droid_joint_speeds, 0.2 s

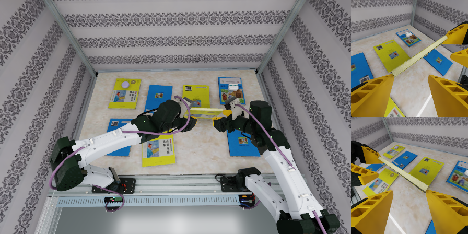R joints 8 47 45 -33 -29 -9, 250 -187 227, 63 59 -51, 60 -78 -16, 63. L joints -54 82 63 -13 -6 -13, 261 -49 220, 55 -64 -54, -69 -71 13, 63. Camera -102 2 848, 49 1 -87, -1 -100 -1

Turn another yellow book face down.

[0.25, -0.53, -0.13, -0.87, 0.26, 0.34, 0.32, -0.38, -0.25, -0.28, -0.29, -0.20, -0.43, 0.32]
